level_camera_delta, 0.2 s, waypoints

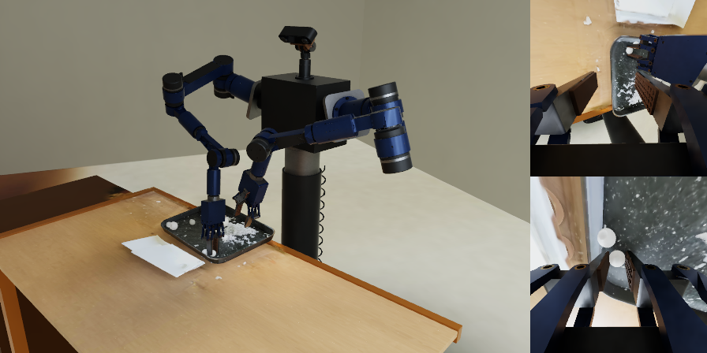R -186 814 1470, -3 98 -20, 63 18 75, 21. L -75 663 1409, -26 92 29, -62 -39 68, 49. Base. Camera 846, 0 34 94, 100 0 0

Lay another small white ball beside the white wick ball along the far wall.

R502498501500500499493 L500500500500500500502 B500500500
